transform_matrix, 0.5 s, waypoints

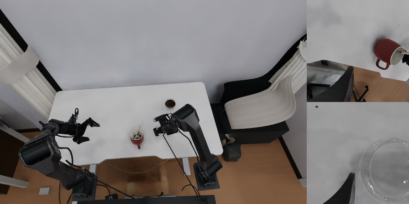R 333 -126 32, 43 15 -89, 35 -94 1, 96. L 257 285 222, 22 -53 -82, 50 -66 56, 99. Camera -163 -49 1139, 54 -2 -84, -7 -100 -2
right matrix: 0.830 0.352 0.432 0.333 0.316 -0.936 0.155 -0.126 0.459 0.008 -0.888 0.032; gripper: 0.096
left matrix: 0.838 0.500 0.219 0.257 0.532 -0.661 -0.529 0.285 -0.120 0.560 -0.820 0.222; gripper: 0.099

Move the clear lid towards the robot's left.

right matrix: 0.823 0.342 0.453 0.345 0.301 -0.940 0.161 -0.120 0.481 0.004 -0.877 0.018; gripper: 0.090
left matrix: 0.836 0.504 0.217 0.258 0.535 -0.659 -0.529 0.285 -0.124 0.558 -0.820 0.223; gripper: 0.100
